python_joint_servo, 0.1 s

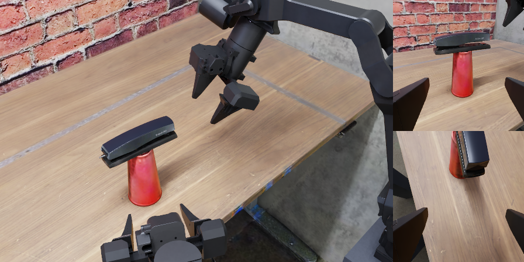R joints 5 110 107 -72 -26 -62, 407 -135 201, 19 46 -87, 94 -33 4, 83. L joints -28 68 7 56 1 0, 292 92 156, 87 -48 -9, -48 -87 0, 82. Camera -78 359 724, 55 -53 -65, -69 -72 0
right.servo_j([0.096, 1.917, 1.874, -1.261, -0.453, -1.082])
right.gripper.move(0.083)
left.servo_j([-0.484, 1.195, 0.122, 0.985, 0.021, 0.003])
left.gripper.move(0.082)

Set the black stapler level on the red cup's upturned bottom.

right.servo_j([0.081, 1.890, 1.851, -1.260, -0.456, -1.078])
right.gripper.move(0.084)
